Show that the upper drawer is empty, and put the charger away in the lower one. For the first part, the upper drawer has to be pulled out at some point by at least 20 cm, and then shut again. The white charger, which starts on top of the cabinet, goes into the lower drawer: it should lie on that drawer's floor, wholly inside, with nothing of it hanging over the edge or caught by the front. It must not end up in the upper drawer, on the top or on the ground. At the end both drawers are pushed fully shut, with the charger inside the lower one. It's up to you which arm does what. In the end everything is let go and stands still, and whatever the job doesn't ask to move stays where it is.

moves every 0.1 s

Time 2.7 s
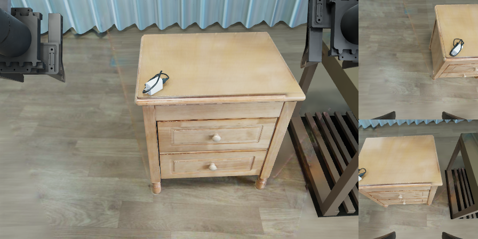C543 R565570360498565576600503500075 L436577360500571571600500500075

R497509503
R494517506501500500500
R487541514503500500500
R481561521503500500500
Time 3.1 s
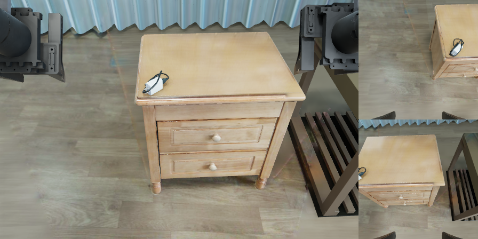C543 R562578362497565576600502502075 L436577360500571571600500500075

R478573528505500500500
R477572537509501500500
R477567541513502500500
R477563543516503500500
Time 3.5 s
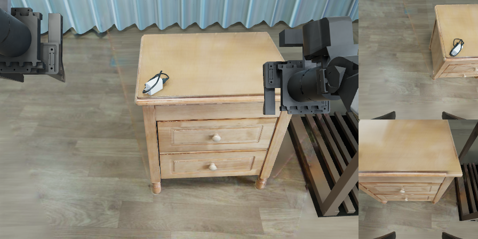C543 R555603366496566575600501504075 L436577360500571571600500500075

R476562545516503501495
R476566546515503501495
R476569544514502501500
R476568542514502501500
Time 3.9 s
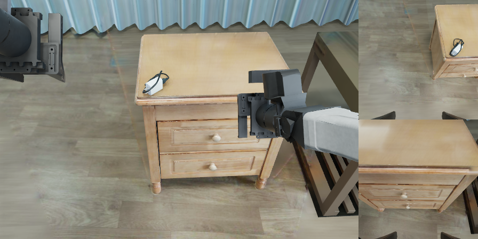C543 R546631377497560580600499505070 L436577360500571571600500500075

R476567541515502502500
R475565540515502502500
R475564539516502502500
R474564538516502502500
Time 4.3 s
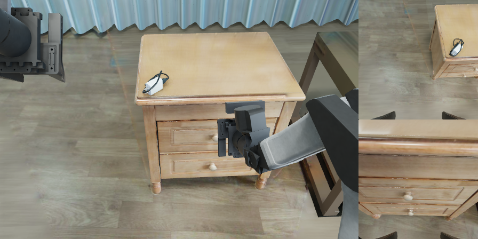C543 R538658387497555584600498505069 L436577360500571571600500500075

R478554539515502502500
R480542544514502503500
R486517548514502504500
R491503548512502504500
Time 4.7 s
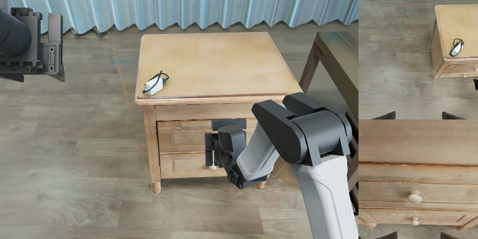C543 R532675398497548588600498505069 L436577360500571571600500500075

R496498534508501502500
R499503520503501501500
R504511506
R506517498496501499500
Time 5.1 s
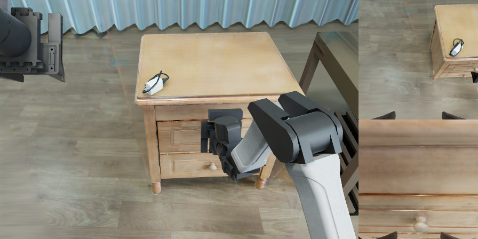C543 R530671407496540592600501504069 L436577360500571571600500500075

R506518494496500498500
R505517494496500498500
R505516494496500498500
R505516494496500499500
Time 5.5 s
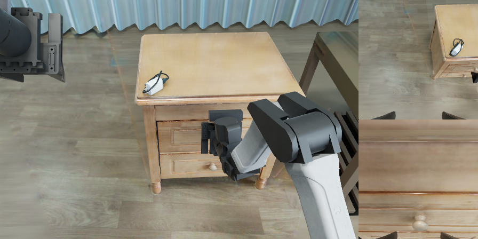C543 R530673407496541591600501504069 L436577360500571571600500500075

R504514495496500499500
R503509496
R501504497
R500502498
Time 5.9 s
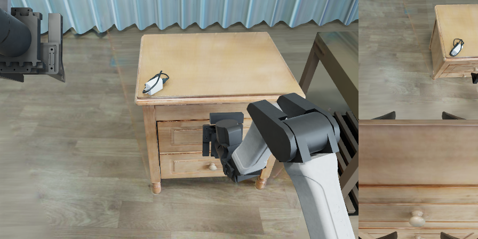C543 R531675406497542591600500504069 L436577360500571571600500500075

R500502498
R500502498
R500501498
hold
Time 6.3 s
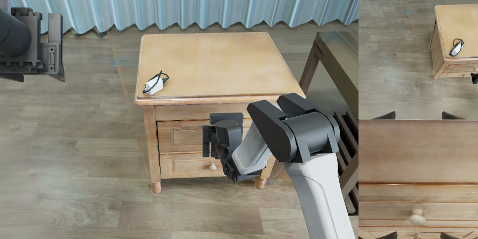C543 R531676405497543590600500504069 L436577360500571571600500500075

hold
hold
hold
R499499507502500500494
R498498514503501500494
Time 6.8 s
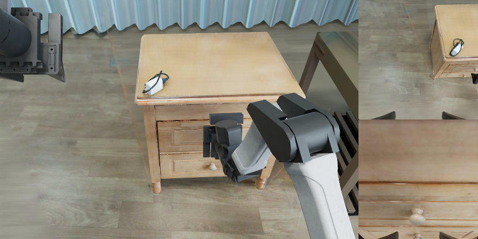C543 R531676406497544590600500504062 L436577360500571571600500500075

R498498518503501500500
R498498520504501500500
R500499514
R501501510
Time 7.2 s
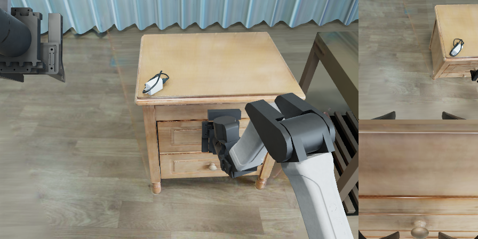C543 R530675410496541591600500504063 L436577360500570571600500500075

R501502506501501499494
R501502505501500499494
R501501505501500499490
R501501505
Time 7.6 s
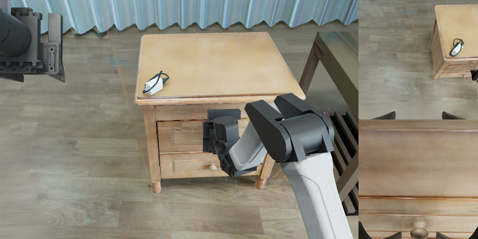C543 R530675411497541591600500504049 L436577360500570571600500500075

R500500505501501500488
R500500505
R501500503501501500487
R501501502
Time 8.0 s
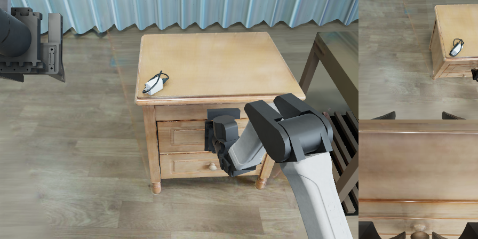C543 R530675412497540592600499504035 L436577360500570571600500500075

R502501501500501500460
R500500501500500500472
R500499500500500500475
R501499500500500500476
R501499495500500500476
R501499489
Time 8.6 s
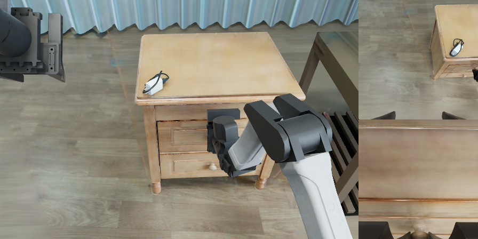C543 R530676412497540592600500504026 L436577360500570571600500500075

R501499473497500500490
R502500457495500500490
R502500437492501500490
R502501427491501500490
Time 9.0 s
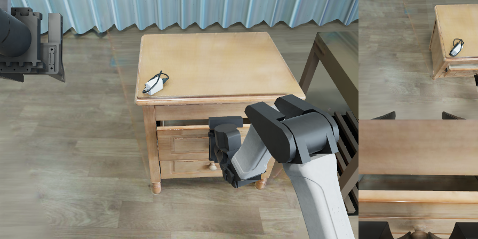C543 R530676400496543590600500504026 L436577360500570571600500500075

R503501422491501500490
R504500422491502500490
R504500423491502500490
R505500423491502499490
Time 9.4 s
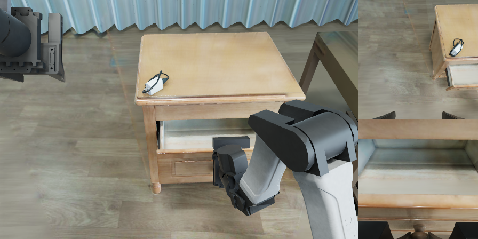C543 R532676376496551586600500504026 L436577360500570571600500500075

R504500433492502499490
R504500441493502499490
R504499458495502499490
R504499469496502499490
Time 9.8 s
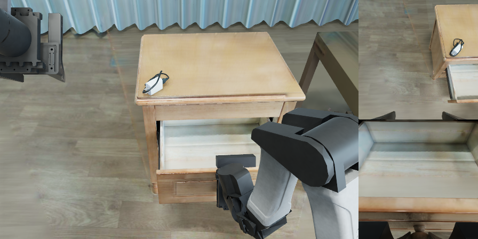C543 R532676361496556583600500504026 L436577360500570571600500500075

R503499481
R503499487
R503498490
R503499490
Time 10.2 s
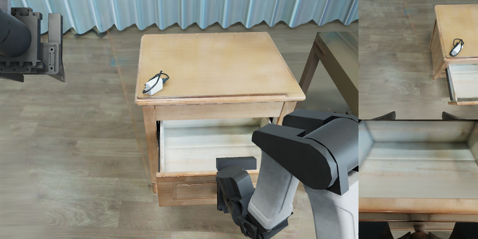C543 R532676358497557582600500504026 L436577360500570571600500500075

R503498490
R503499490
R503499492
R503498496
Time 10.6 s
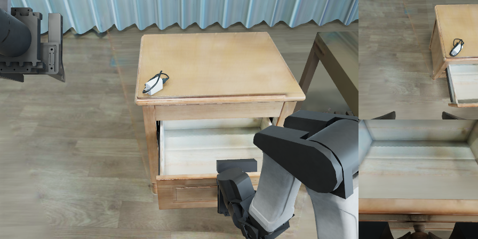C543 R532676356497559581600499504026 L436577360500570571600500500075

R503498500
R503498501
R503498502
R503498502
R503499502
R502499502
R502498502
R501498501
R501499501
R501499501
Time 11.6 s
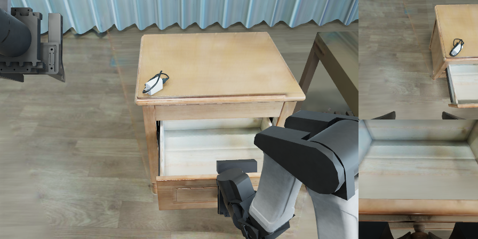C543 R532676355497559581600499504026 L436577360500570571600500500075

R502498502
R501498508502501500490
R500498514
R500498532505500500490
R499497551507500500490
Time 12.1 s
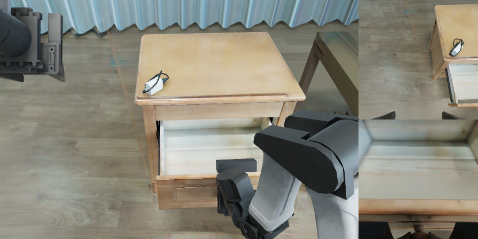C543 R532676358498558581600499504025 L436577360500570571600500500075

R499497572510500500490
R499496582511499501490
R499496584511499501490
R499496584511498501490
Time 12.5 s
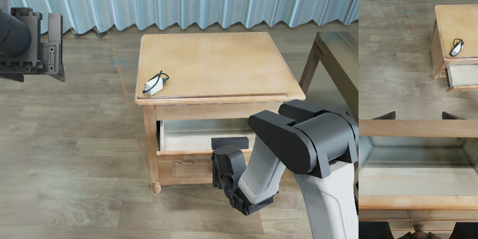C543 R531676380499551586600498502025 L436577360500570571600500500075

R499496582511498501490
R499496581511498502490
R499497566509498502490
R499497551507498502490
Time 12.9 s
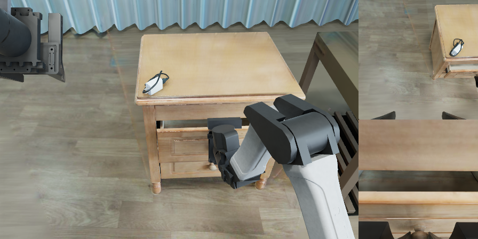C543 R530676402499544590600498502025 L436577360500570571600500500075

R499498536505498502490
R500498530504498502490
R500498528504498502490
R500499527503497502490
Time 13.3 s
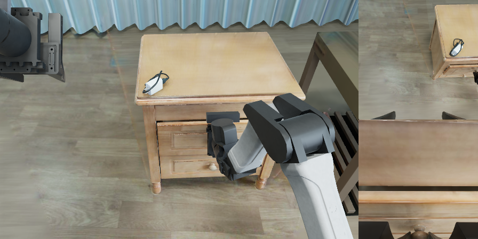C543 R530676408499543590600498502025 L436577360500570571600500500075

R500499526503497502490
R500499525503497502490
R500499523503497502490
R500499522503498502490
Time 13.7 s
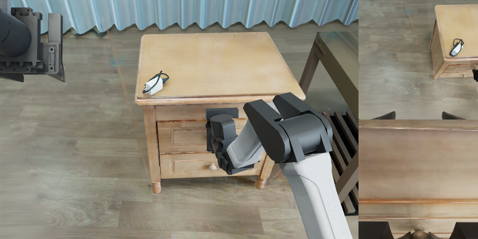C543 R530676412499543590600498502025 L436577360500570571600500500075

R500499514503498502490
R500499507503497502490
R500499505503497502540
R500499502503498502540
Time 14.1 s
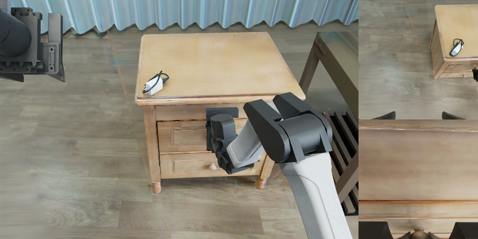C543 R531676412501542591600497501037 L436577360500570571600500500075

R500499499503497502540 L505503507500503500500
R495500495502495503523 L510506514500506500500
R491500484502494503500 L523515534501515499500
R489498475503493504500 L535524551501523499500
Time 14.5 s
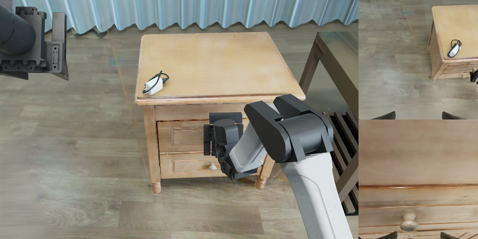C543 R535679407505544590600495497070 L438578364504570571600500494075

R487503470504493504500 L546531566502530499500
R484509471505493505500 L551532572503534499500
R479528484506492506500 L553528573505536498500
R479548495506492507500 L553524572507536498500
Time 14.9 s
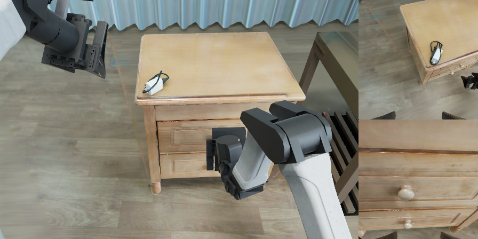C543 R536684397505542590600494497070 L451590386526571566594498465075

R482571501504493506500 L552524568507535497500
R484582501502493506500 L551528563506534498500
R483567509503493506496 L546535551504528498500
R481549519506492507500 L540543538501522499500
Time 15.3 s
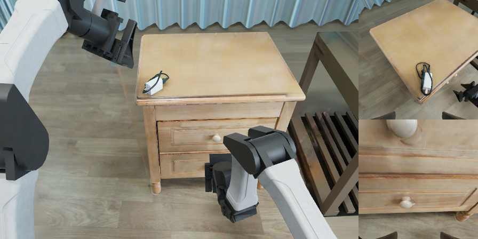C543 R536710395506545589600493497065 L464598408546565560580500440075

R480524529507492508500 L531547521498515499500
R481510532506492507500 L525543516499509500500
R483504524503492506500 L517533512500505499500
R486508515500492505500 L513527510500503499500
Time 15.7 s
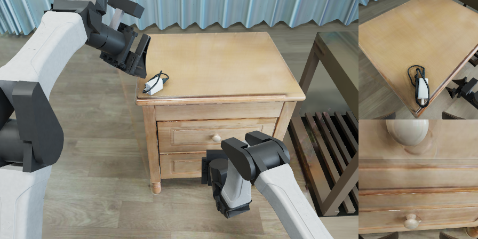C543 R533710406505536593600497496066 L471607412551565556575499433075

R488517502497491504500 L509522507
R489521495495491503500 L506520505
R489521493495491503500 L506521502497502500500
R489521493495491503500 L505521500496502500500
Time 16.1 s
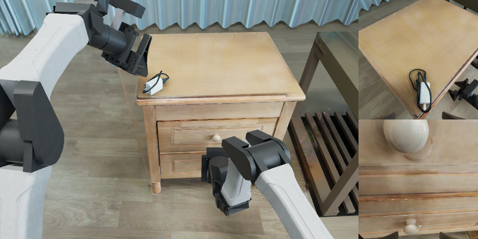C543 R533710407505536593600497496066 L471607414551563558574501433075

R488520494496491503500 L505522499495502500500
R488519494496491503500 L505522499495502500500
R489517494496492503500 L504521499495502500500
R490510495497493502500 L503516498496502501500
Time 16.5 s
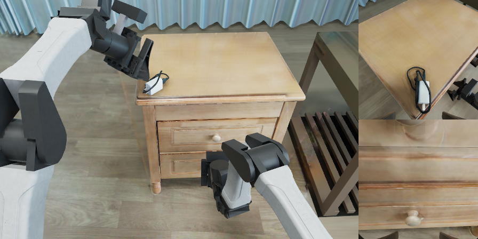C543 R533714405502540592600497499066 L472612414552565555574498432075

R491502500499495502500 L502507498
R493498503501496502500 L500499498
R496497503 L500496498
R499498501 L499496498
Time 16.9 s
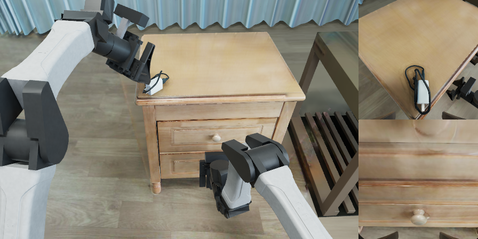C543 R530715405497540591600499504066 L473613414552566554573498431075

L499496498
L499496498
L499495499
L499495500
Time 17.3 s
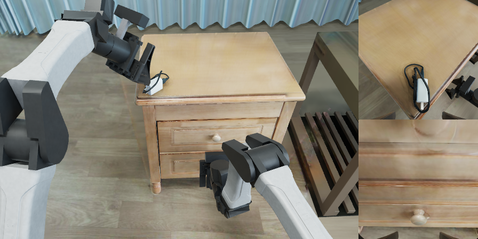C543 R531715405497540591600500504066 L473614414552567553573497431075

L499495501
L500494501
L500494502
L500495501
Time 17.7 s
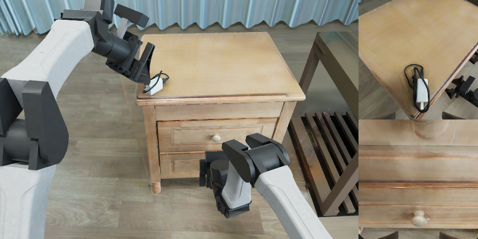C543 R530714406496540592600500504066 L473613414552567553573498431075

L500496501
hold
hold
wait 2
R500501507 L506501505
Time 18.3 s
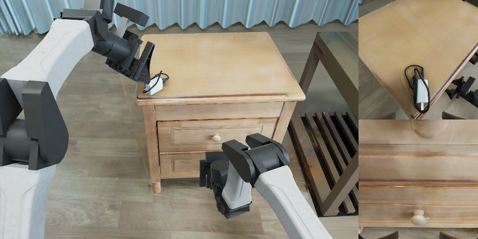C543 R531714405496540592600500504066 L473612414552566554573498431075

R500501515502501500500 L513502511
R500501519 L519507516
R500502518502500500500 L523520517
R500503512500500499495 L520536511493498501500
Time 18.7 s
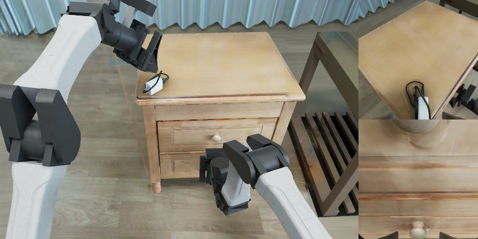C543 R531714411497535593600501503064 L479608420555561558571503430075

R500505507499499498495 L514544507491497501500
R499506503498499498495 L507545503491497502500
R498506501497499498500 L503540504494497501500
R498505501497499499490 L501537504496497501500
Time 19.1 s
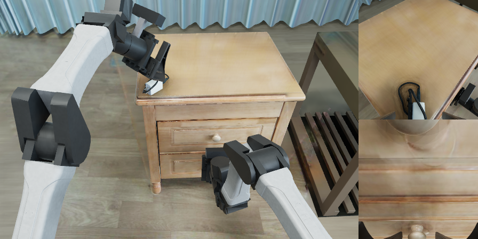C543 R531714412497535594600501503054 L482618421554565553571499430075

R498505502 L499534505497497501500
R498504502498499499489 L500515505500497500492
R498503502 L501498508505497499492
R499503500499499499487 L501495508505498499493
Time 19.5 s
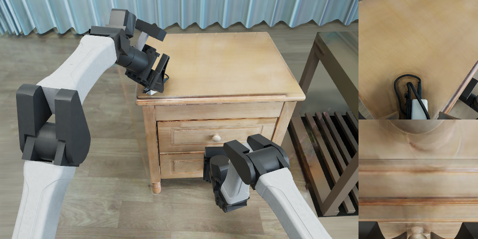C543 R531714412497536593600500503039 L482626420553568551572497430064

R499503499 L500497504503498499500
R499502499499499500460 L500493504503498499491
R501501499500500500472 L500494503503498499500
R501500499500501500475 L500494502502498499489
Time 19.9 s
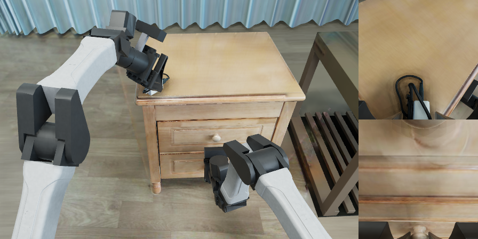C543 R530715412496537593600500504026 L482627421553567552572497430052

R502500499500501500476 L500495501
R502501494499501500476 L500493502502498500460
R502501488498501500490 L500493502502499500460
R502501472495501500490 L500494501501499500464
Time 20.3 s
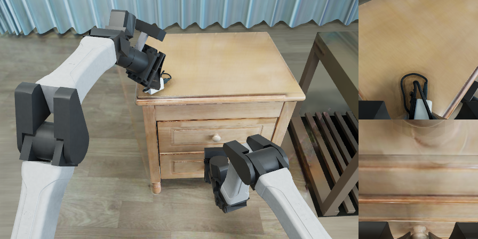C543 R530715411496537593600500504026 L482626421552567553573498432031

R503502457492501499490 L501497500501500500470
R503502440488501499490 L500491498501500500470
R503502431486501499490 L499484495501500500471
R503502425485501499490 L500471488501501500490
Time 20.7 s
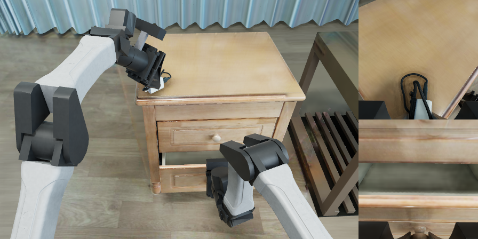C543 R531715393496546589600500505025 L482624421552566554573499432031

R503502423485501499490 L501461481500503499490
R503502425485501499490 L518465468500509499490
R503501426486502499490 L534473460501515498490
R503501435487502500490 L554487450500522497490
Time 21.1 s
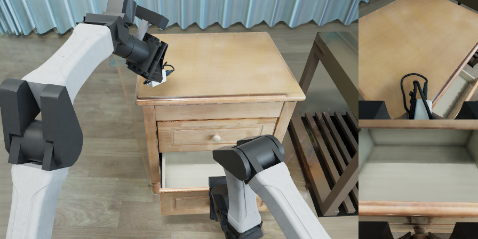C543 R532715370496558581600500505025 L486614413555565552569499428031

R504500443489502500490 L567500447500528496490
R504500459491502500490 L567508454501528496490
R502500471493502500490 L560511459502527496490
R502500482495502500490 L542507472502520496490
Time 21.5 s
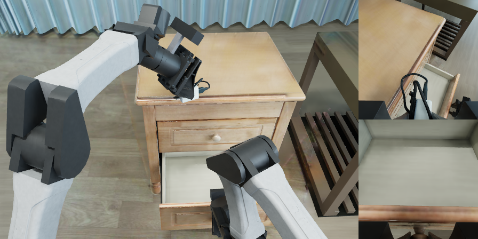C543 R532715359497563577600499505025 L508616396569564534548496412031

R502500488496502500490 L528500482503515496490
R502499490497502500490 L512494495504509497490
R503499491497502500490 L504493500504505497490
R503499491497502500490 L501495501503504498490
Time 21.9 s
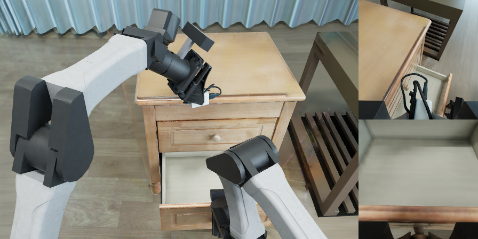C543 R532715359497564577600499505025 L513616394572563530541496409031

R503499491497502500490 L501497501502503498490
R503500492497502500490 L501498501502503498490
R502499496 L501499501501503499490
hold
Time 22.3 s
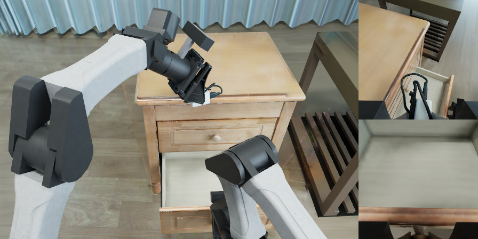C543 R532715356497566575600499505025 L514615394573561529539497408031

hold
R501499502
R501499502 L498500501
R501499502 L498500501
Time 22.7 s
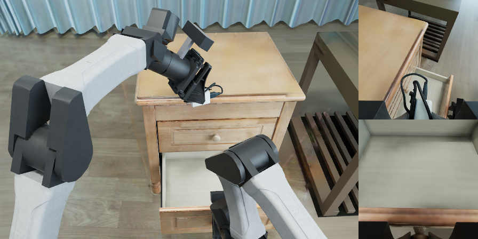C543 R532715356497566575600499505025 L514615394574561529538497408031

R501499502
R501499502
R501499502
R501499502 L500503499
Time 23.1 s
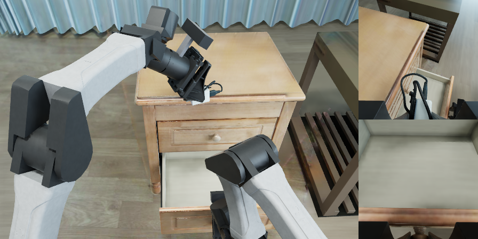C543 R532715356497566575600499505025 L514614394574560529538498408031

R501499502 L500504499
R501499502 L500504500
L501504500
L501504500
L500504500
L500513500
L501521500500501500490
